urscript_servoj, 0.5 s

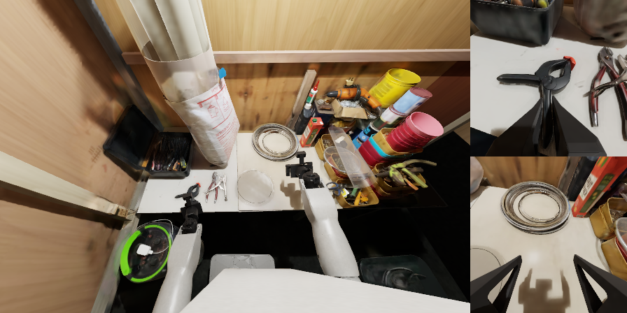R joints 6 -9 1 97 -1 -40 0, 595 -282 147, 78 -7 -63, 3 -99 14, 89. L joints -25 5 0 -95 15 14 -16, 433 304 22, 78 24 -58, 29 -96 0, 16. Torso joints -97. Base. Head 0 56. Camera 160 59 872, 56 0 -83, 0 -100 0
servoj([0.0998, -0.1559, 0.0132, 1.6918, -0.0109, -0.7054, -0.0017]) # right
rq_move(3) # right
servoj([-0.4285, 0.0865, 0.0085, -1.6534, 0.2546, 0.2487, -0.2809]) # left
rq_move(209) # left
set_torso([-0.097])
set_base([0.000, 0.000, 0.0000])
set_head([0.0000, 0.9732])

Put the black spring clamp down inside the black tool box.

servoj([0.1522, -0.2281, 0.0337, 1.7362, 0.0338, -0.6324, -0.0017]) # right
servoj([-0.4433, 0.0896, 0.0211, -1.7699, 0.2635, 0.3495, -0.2895]) # left
rq_move(255) # left
set_base([0.000, 0.000, -0.0001])
set_head([0.0000, 0.9721])
